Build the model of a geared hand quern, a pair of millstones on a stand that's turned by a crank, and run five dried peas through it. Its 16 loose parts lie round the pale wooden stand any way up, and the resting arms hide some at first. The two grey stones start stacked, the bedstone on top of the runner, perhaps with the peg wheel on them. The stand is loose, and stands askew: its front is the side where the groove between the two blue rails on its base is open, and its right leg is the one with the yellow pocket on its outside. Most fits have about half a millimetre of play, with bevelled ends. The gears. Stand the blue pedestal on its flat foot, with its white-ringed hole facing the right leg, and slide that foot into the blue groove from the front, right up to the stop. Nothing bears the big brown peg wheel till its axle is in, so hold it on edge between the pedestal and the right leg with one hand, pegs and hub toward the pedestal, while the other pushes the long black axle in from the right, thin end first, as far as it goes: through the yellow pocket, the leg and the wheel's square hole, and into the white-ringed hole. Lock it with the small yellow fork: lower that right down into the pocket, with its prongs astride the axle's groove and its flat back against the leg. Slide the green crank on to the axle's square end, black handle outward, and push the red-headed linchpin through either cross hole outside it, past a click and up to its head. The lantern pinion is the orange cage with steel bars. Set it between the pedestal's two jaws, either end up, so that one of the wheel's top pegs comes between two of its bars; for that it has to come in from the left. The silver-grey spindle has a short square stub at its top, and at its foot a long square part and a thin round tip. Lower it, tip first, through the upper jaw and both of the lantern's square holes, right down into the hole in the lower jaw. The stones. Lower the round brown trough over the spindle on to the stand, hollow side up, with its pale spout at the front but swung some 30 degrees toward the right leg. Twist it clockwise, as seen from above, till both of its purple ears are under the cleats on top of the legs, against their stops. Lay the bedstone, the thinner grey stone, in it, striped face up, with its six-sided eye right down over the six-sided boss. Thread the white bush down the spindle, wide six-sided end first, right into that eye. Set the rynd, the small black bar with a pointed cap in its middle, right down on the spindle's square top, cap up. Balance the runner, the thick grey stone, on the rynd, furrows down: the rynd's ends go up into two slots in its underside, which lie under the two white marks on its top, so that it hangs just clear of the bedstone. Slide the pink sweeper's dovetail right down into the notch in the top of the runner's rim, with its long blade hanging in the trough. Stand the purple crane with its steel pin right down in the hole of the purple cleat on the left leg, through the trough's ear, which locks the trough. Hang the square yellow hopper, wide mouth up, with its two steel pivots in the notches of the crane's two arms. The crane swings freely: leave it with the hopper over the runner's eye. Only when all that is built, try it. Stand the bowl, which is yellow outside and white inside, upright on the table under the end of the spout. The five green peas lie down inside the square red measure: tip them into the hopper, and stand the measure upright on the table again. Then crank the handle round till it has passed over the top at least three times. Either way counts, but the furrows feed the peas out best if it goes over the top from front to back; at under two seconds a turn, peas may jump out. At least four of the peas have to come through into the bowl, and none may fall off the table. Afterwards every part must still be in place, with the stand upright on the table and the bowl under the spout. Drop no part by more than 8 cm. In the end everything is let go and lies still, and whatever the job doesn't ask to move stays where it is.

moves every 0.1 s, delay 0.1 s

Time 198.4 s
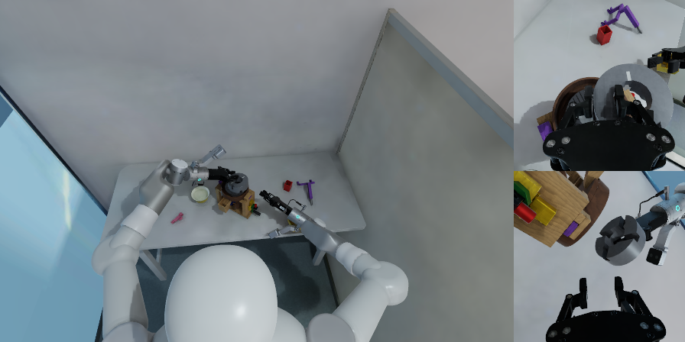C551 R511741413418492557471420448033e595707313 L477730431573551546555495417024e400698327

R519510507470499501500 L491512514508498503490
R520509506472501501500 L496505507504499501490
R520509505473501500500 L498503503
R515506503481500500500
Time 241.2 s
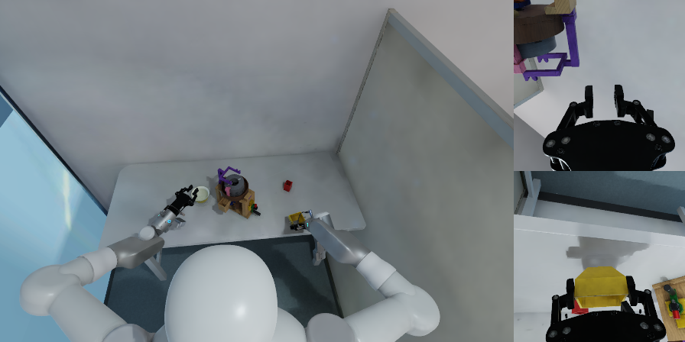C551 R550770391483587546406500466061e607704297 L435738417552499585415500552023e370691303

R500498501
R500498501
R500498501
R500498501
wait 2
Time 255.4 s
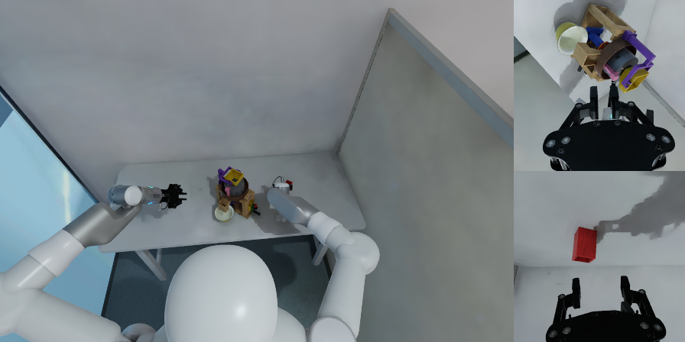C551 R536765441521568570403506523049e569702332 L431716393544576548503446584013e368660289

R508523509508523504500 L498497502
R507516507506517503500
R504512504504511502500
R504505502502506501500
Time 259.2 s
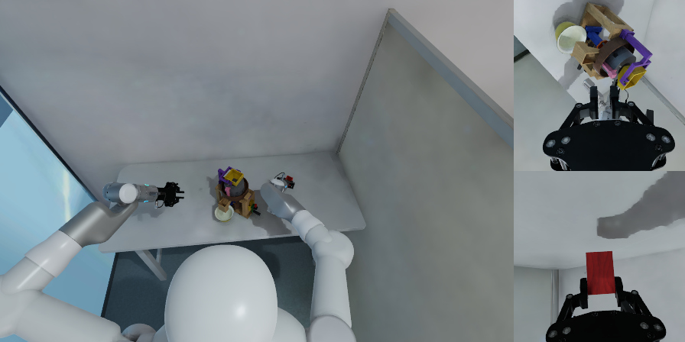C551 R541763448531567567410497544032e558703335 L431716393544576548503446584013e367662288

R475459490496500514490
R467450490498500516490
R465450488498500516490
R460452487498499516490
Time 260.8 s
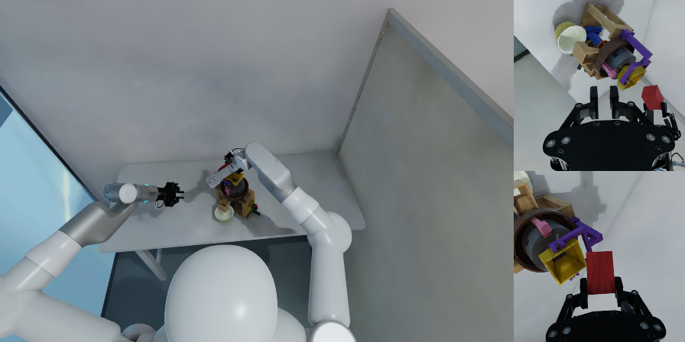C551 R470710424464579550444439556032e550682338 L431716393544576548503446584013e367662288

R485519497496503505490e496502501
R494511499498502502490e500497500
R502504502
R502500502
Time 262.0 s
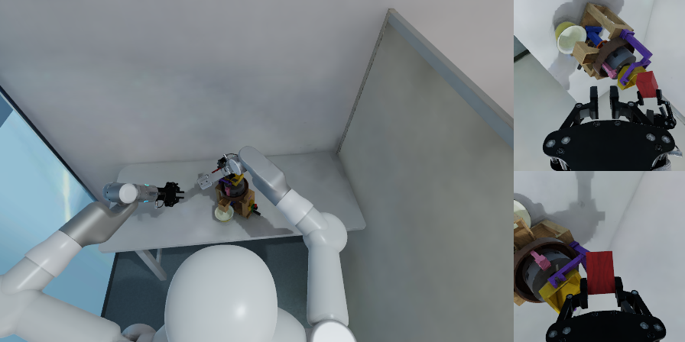C551 R467715423456577547452436560032e551686338 L431716393544576548503446584013e367662288

R507506500496499517490
R508507501496500519490e528520495
R509507501496499520490e526522493
R511508501496499519490
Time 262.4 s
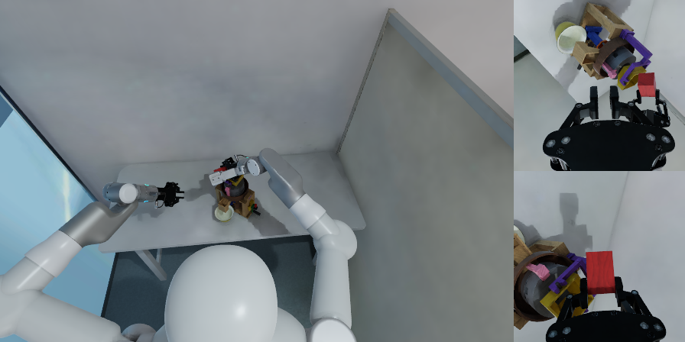C551 R470716424439566543468429563032e559693336 L431716393544576548503446584013e367662288

R509508500495499520490
R506506500496499517490
R506504501497500515490
R505502500497500514490
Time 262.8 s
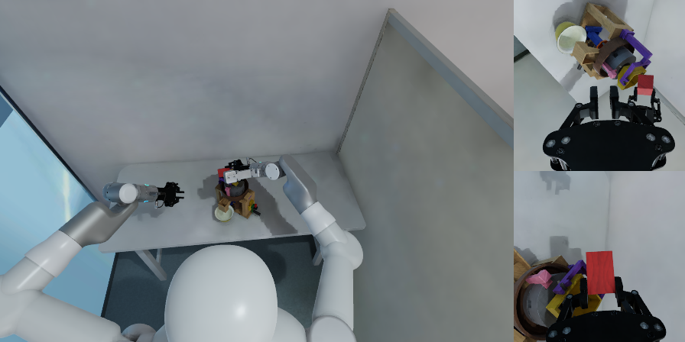C551 R472718425422549538487427567032e565702333 L431716393544576548503446584013e367662288

R506503500497500513490
R505503501497500512490
R505503501497500512490
R505502501497500513490
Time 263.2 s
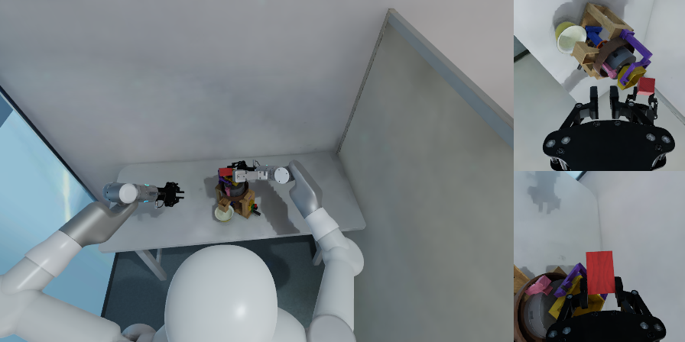C551 R474718425415538536498429570032e567708331 L431716393544576548503446584013e367662288

R506503501497500513490
R506504501497501512490
R505503501497501511490
R503502500498500508490
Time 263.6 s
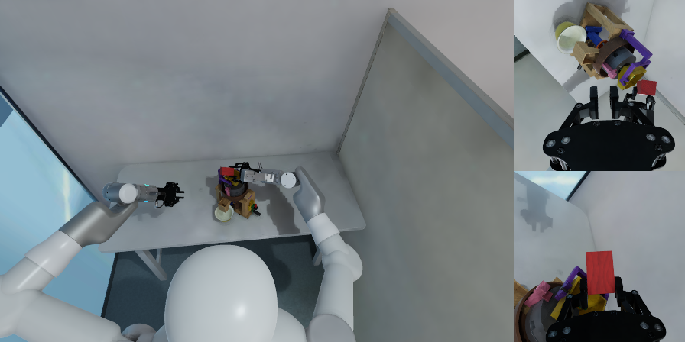C551 R476719425409523536512433573032e568713330 L431716393544576548503446584013e367662288

R502502500499500506490
R500500500499500504490
hold
hold
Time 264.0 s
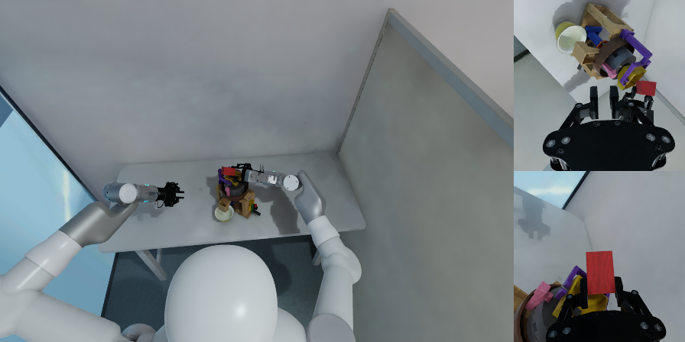C551 R476719426409520536515434574032e567715329 L431716393544576548503446584013e367662288

hold
hold
hold
hold
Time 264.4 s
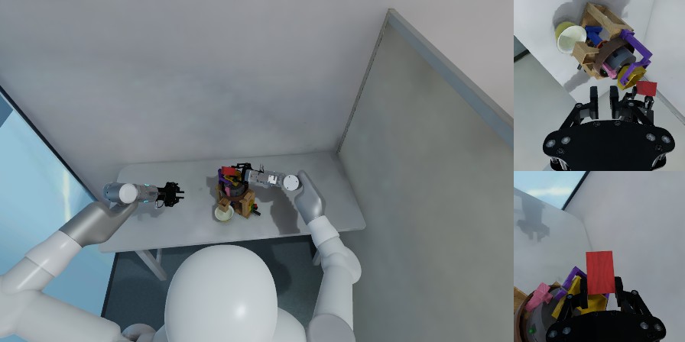C551 R476719426409520536515435574032e567715329 L431716393544576548503446584013e367662288

hold
hold
hold
hold
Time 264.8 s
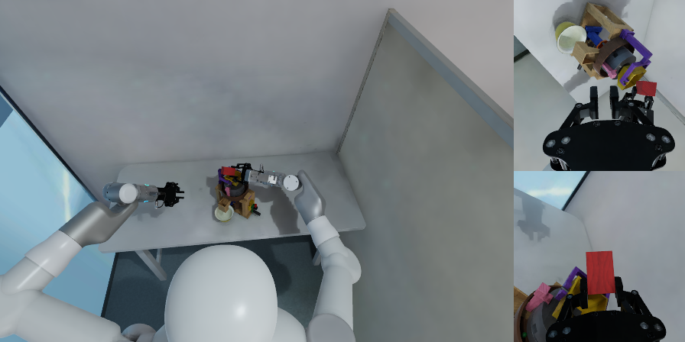C551 R476719426409520535515435574032e567715329 L431716393544576548503446584013e367662288

hold
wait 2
R508500500501499495490
R516499500501499490490
R530495503503500481490
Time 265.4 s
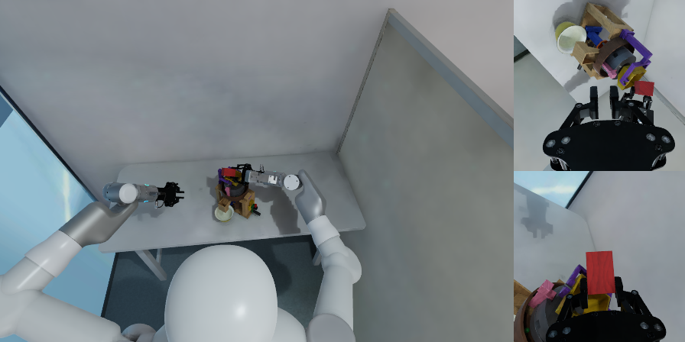C551 R479720425410526534509434574032e569711329 L431716393544576548503446584013e367662288

R538494502505500474490
R540491502506499470490
R538493502506498469490
R534496502507498469490
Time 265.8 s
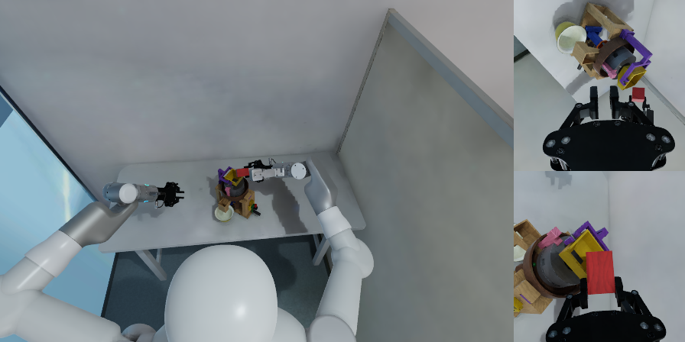C551 R496719426430561536474431567032e574699331 L431716393544576548503446584013e367662288

R533501502508499468490
R529507500508499468490
R526510500508498469490
R526519500508498469490
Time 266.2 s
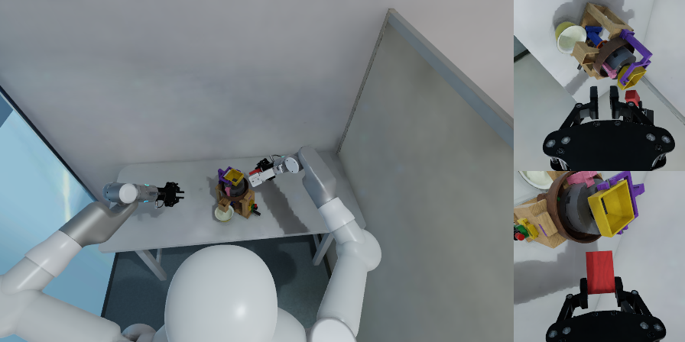C551 R509724427463581545443442558032e574689331 L431716393544576548503446584013e367662288

R525525500508499469490e502482499
R525536499508499469490e500485500
R528541500509500468490
R527550499507501470490
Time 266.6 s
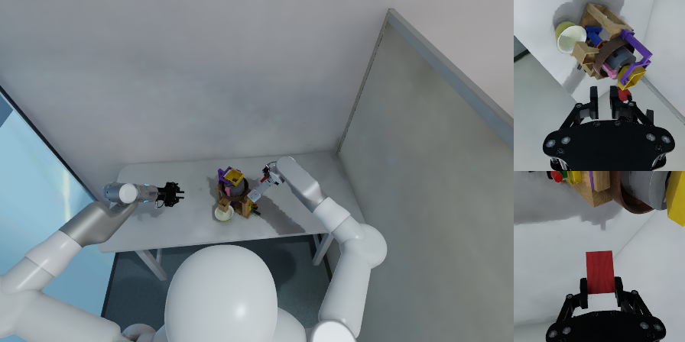C551 R519736428497583555424462552032e573686332 L431716393544576548503446584013e367662288

R523555499506501471490
R523561499505501473490
R522563499504501476490
R521557499503502481490e477516507
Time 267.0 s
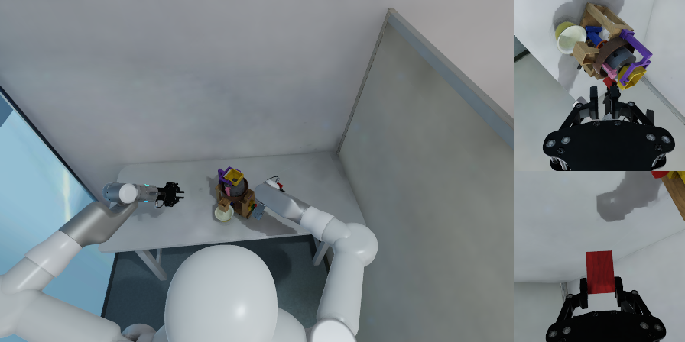C551 R529759429529572563415489551032e567691334 L431716393544576548503446584013e367662288

R517549500503502485490e476515506
R512532502502501491490
R506524499500500496490
R503512501
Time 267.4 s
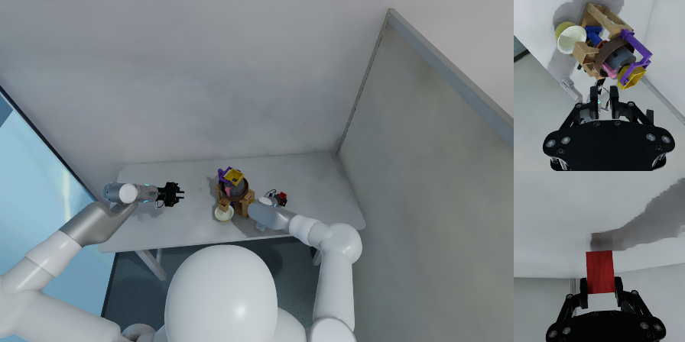C551 R533775429539566564415499553032e560697336 L431716393544576548503446584013e367662288

R501508500
R501503501
Re497496501
Re497496501
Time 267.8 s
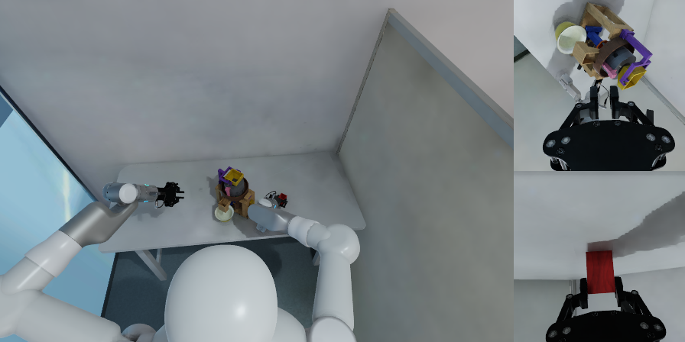C551 R533776429539566564415499553032e559698336 L431716393544576548503446584013e367662288

hold
hold
hold
R501501500500500500514
R501501500500500500509
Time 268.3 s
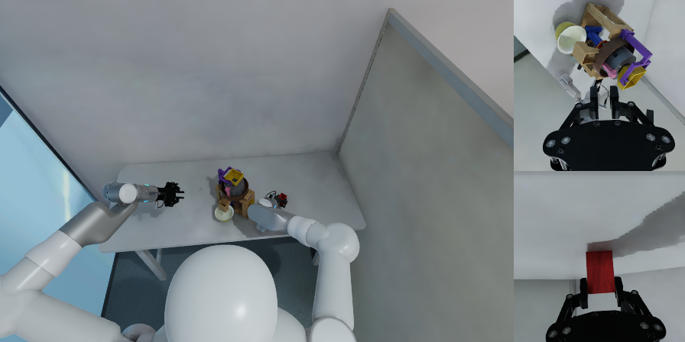C551 R533776429539566564415499553032e558698336 L431716393544576548503446584013e367662288

R501501500500500500507
R500499500
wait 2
R499497498 L506506498500501503500
R497494495 L512512497500501506500
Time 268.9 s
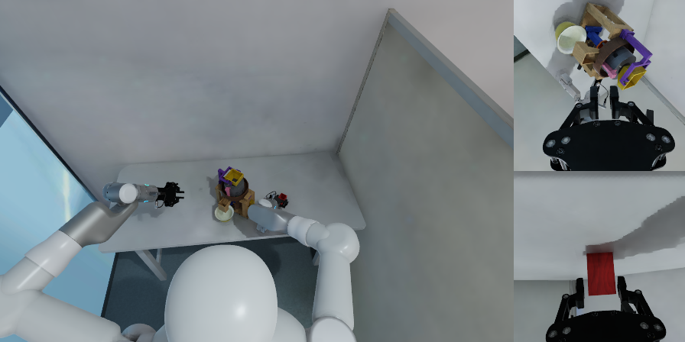C551 R533776428539566564415499553040e560696336 L432717393542577548504446584013e370660291

R492490490500496499500 L525525494500503512500
R488488487500492499500 L534535492500505517500
R486491486498482499500 L542541489500507521500
R484494486497474499500e531476491 L544544489501507522500
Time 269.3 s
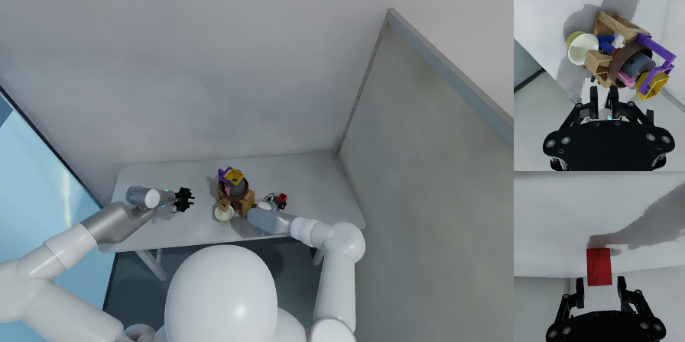C551 R529773424530566569408501540040e565693334 L443728392527584547519448583013e378655299

R486497486497470499500e533477487 L546545488500508522500
R485498487497468499500 L546545487500508522500e570480541
R487500486496468499485 L544542489501507521500e577484536
R486500486496468499485 L538539491501507522500
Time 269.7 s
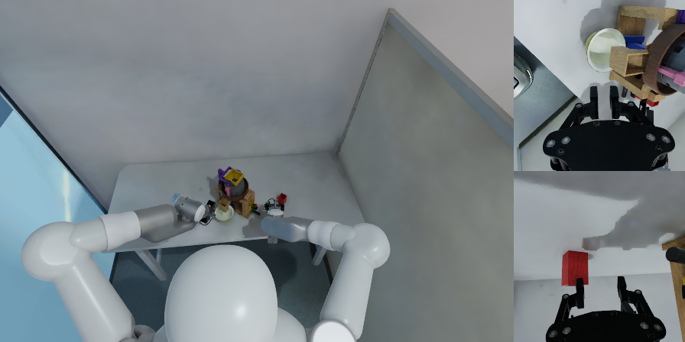C551 R522773418497570572400503494036e577685330 L461746388505589546542457580013e400649314

R487500487497468498490 L528529493500505515500
R488500487497468498500 L520521494500503510500
R488500487496468499500 L509509498500501505500e524499503
R490500489497469498500e509501494 L505503498e512496499
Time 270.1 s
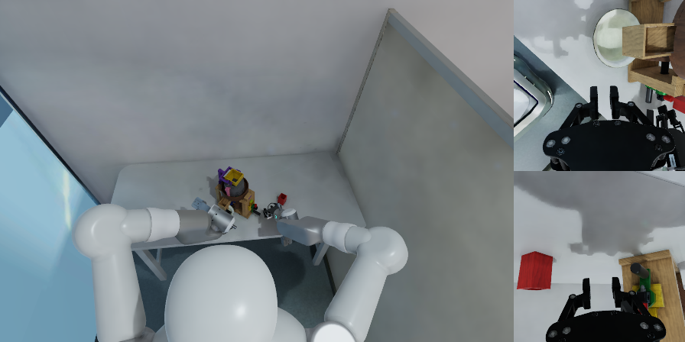C551 R514773410462574556419503441026e584681326 L469755386492589545552465578013e418649322

R491500490497471498500e504505497 L499499502
R489501489496472500500
R492499494498479499500
R496500497499487499500
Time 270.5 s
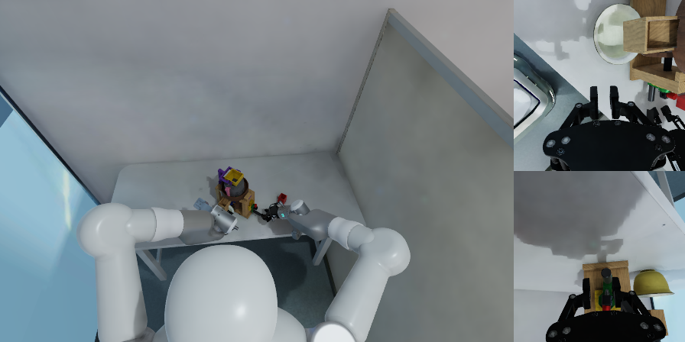C551 R511774406447576537443500418026e584681325 L469755386492589545552465578013e420648322

R497499500500494500500e499505501
Re502505499
hold
hold
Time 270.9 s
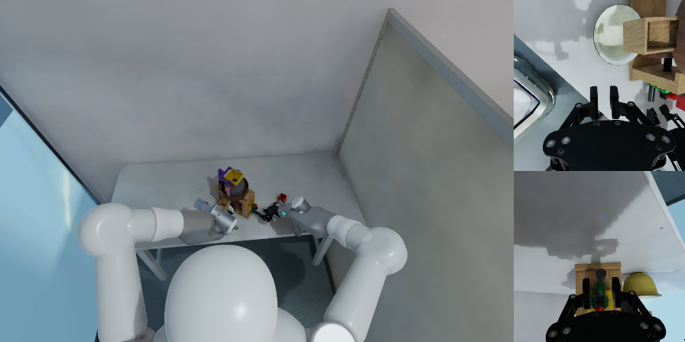C551 R510774406445576534448500415026e583682326 L469755386492589545552465578013e420648322

hold
R498502501
R496505502
R493508503
R492508504
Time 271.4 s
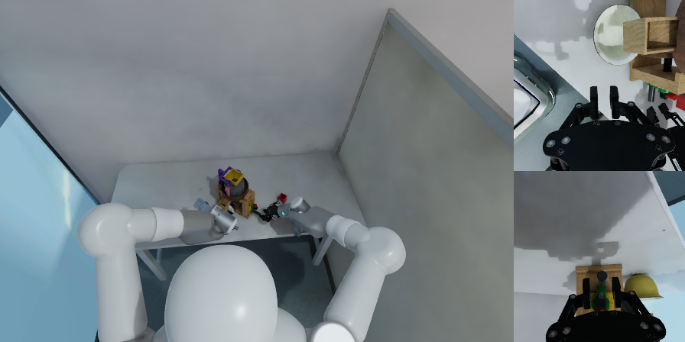C551 R509775407446577534448501415026e582683327 L469755386492589545552465578013e420648322

R493507504
R495504502e499508501
R495504502e500508500
R496505502
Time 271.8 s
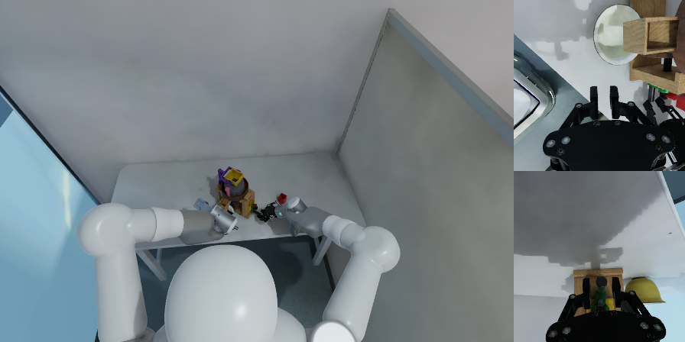C551 R507777408445576534448500415026e580686328 L469755386492589545552465578013e420648322

R496506503
R496504502
R496503501
R497502501
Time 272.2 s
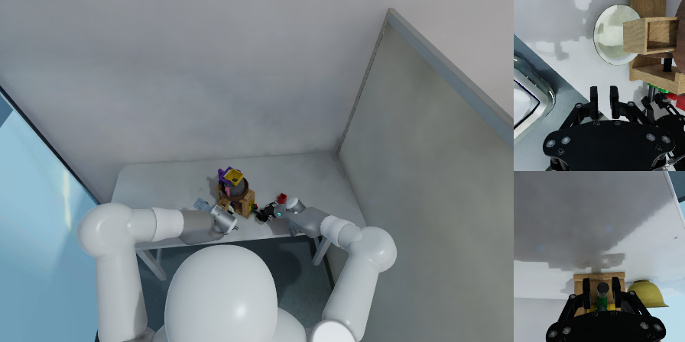C551 R506779408446577534448500415026e579687329 L469755386492589545552465578013e420648322

R497501501501500500474
R498500501501500500474
R497500499500500501485
R497500499500500501487
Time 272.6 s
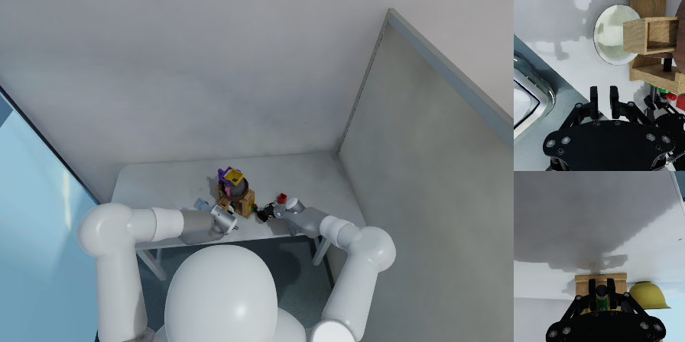C551 R506780409446577535447501415013e579688329 L469755386492589545552465578013e420648322

R498500499500500500487
R498499499500500500487
R498499499
hold
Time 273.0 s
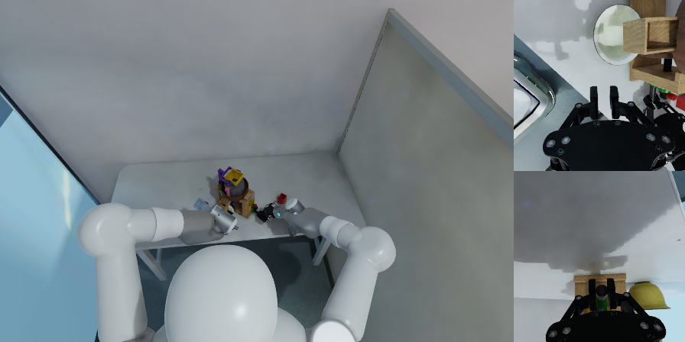C551 R506780409446577535447501415013e579688329 L469755386492589545552465578013e420648322

hold
hold
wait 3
R498500498
R497501496
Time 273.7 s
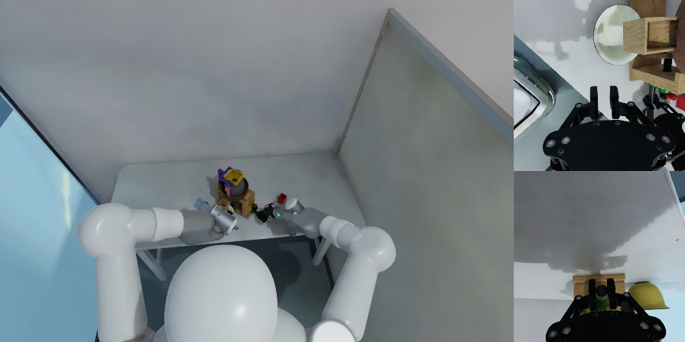C551 R505780408446577535447501415013e579687329 L469755386492589545552465578013e420648322

R494496490
R491491485
R492485486
R495481489
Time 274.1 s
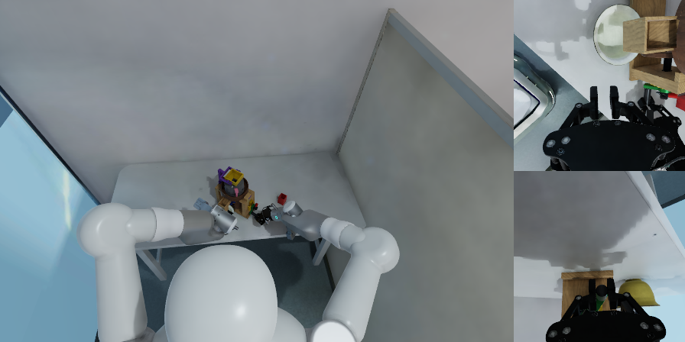C551 R502776403446576535447501415013e582685327 L469755386492589545552465578013e420648322

R499478495
R502477499
R505479505
R508480509
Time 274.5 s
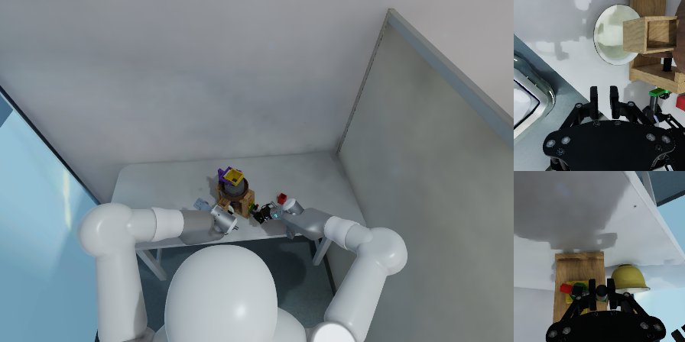C551 R502768402446576534447501415013e583681326 L469755386492589545552465578013e420648322

R511484514
R513488518
R514495520
R514500521
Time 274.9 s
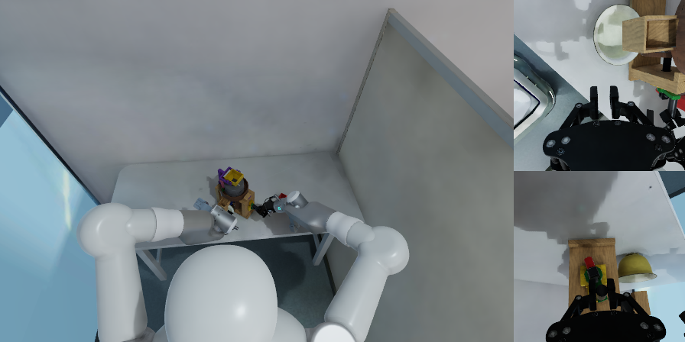C551 R506763408445576534448500415013e583680326 L469755386492589545552465578013e420648322

R513508519
R513513518
R510518513
R507522510
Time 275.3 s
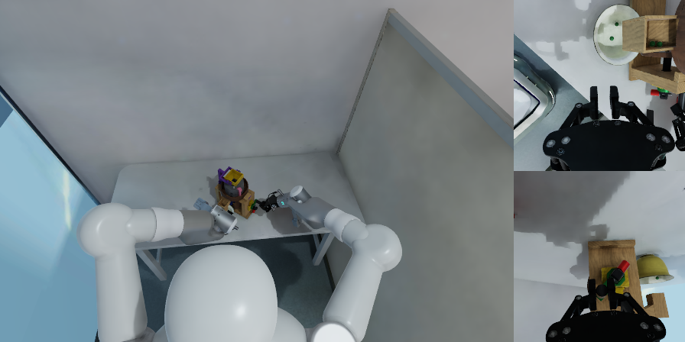C551 R509767415445576534447501415013e579682328 L469755386492589545552465578013e420648322

R503524504
R500525499
R497523494
R494520490
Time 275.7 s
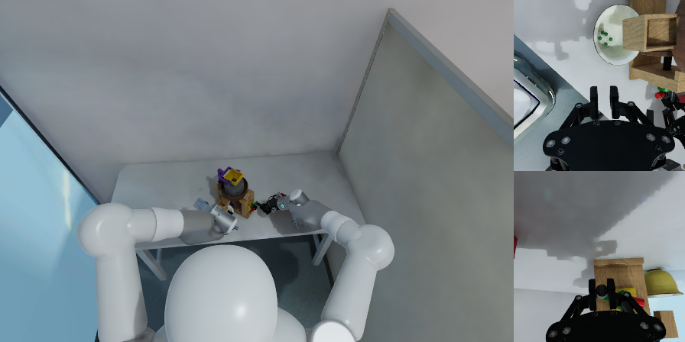C551 R508777414445576535447501415013e578687330 L469755386492589545552465578013e420648322

R492515485
R490511482
R490504481
R490498481
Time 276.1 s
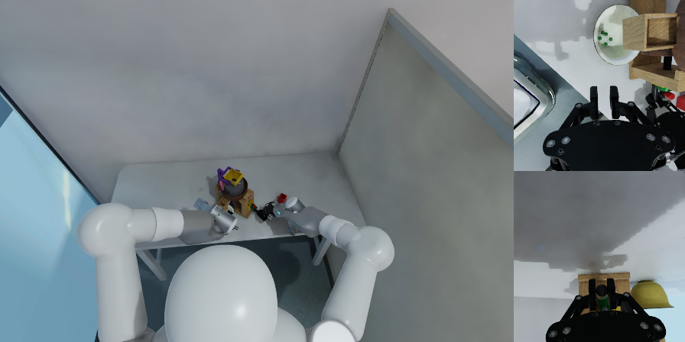C551 R504779407445576535447501415013e580687329 L469755386492589545552465578013e420648322

R492491483
R494486485e512495492
R498482490e511494492
R500480494
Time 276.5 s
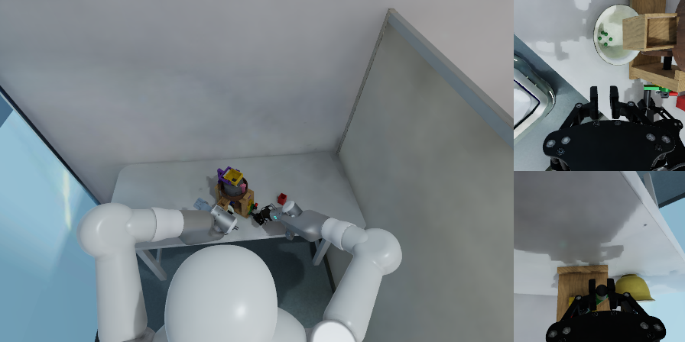C551 R501774402445576535447501415013e583685327 L469755386492589545552465578013e420648322

R503479500
R506479504
R509482510
R511484513
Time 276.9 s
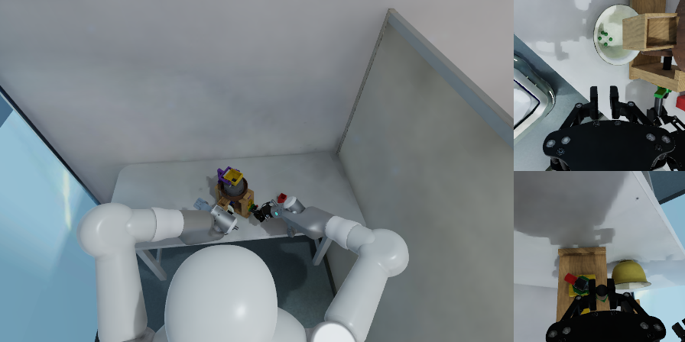C551 R503765404445576534447500415013e584682326 L469755386492589545552465578013e420648322

R513490517
R514494520
R514502521
R514508520
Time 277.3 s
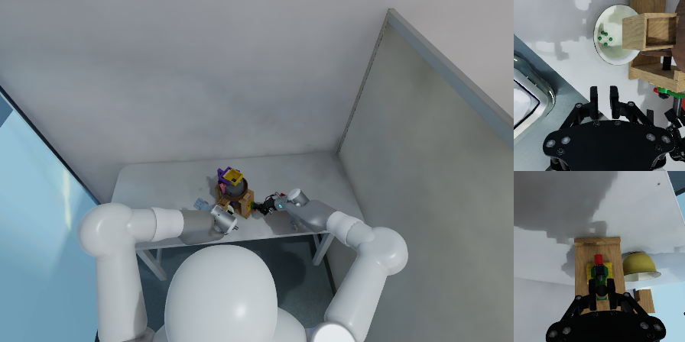C551 R507764411445576534448500415013e582682327 L469755386492589545552465578013e420648322

R513515516
R512519514
R508523509
R505525505
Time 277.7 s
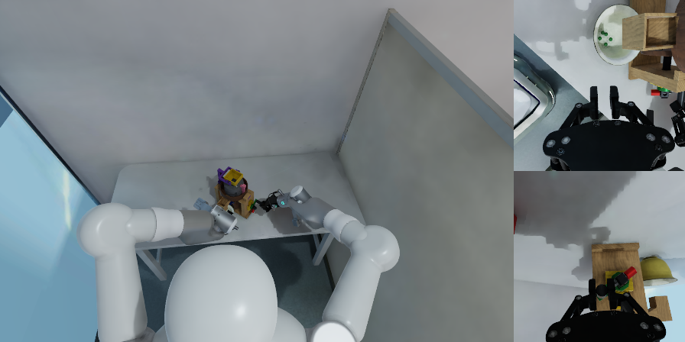C551 R509769415445576535447500415013e579685329 L469755386492589545552465578013e420648322

R501525498
R498523494
R494519489
R492516485
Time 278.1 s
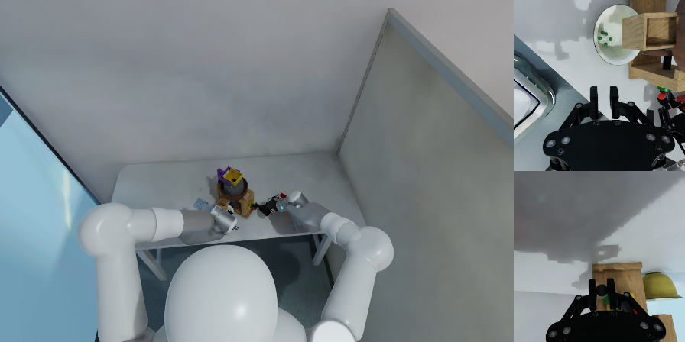C551 R507778413446576535447501415013e579689329 L469755386492589545552465578013e420648322

R490510482
R490504481
R491497481
R493491483
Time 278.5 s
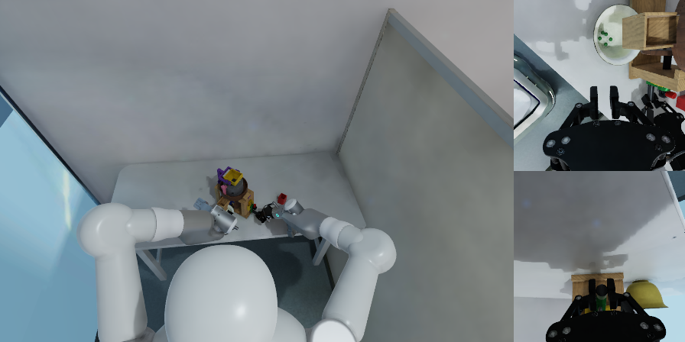C551 R503778405445576535447501415013e581688328 L469755386492589545552465578013e420648322

R495486487
R497482490
R501479496
R504478500
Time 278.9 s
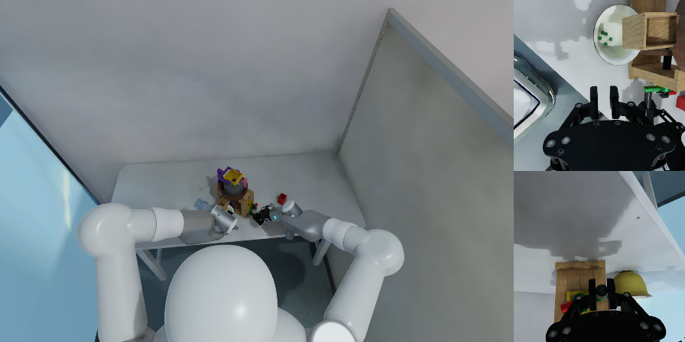C551 R501772402445576535447501415013e583684326 L469755386492589545552465578013e420648322

R507480506
R509481510
R512486514e502499499
R514489518e500501500
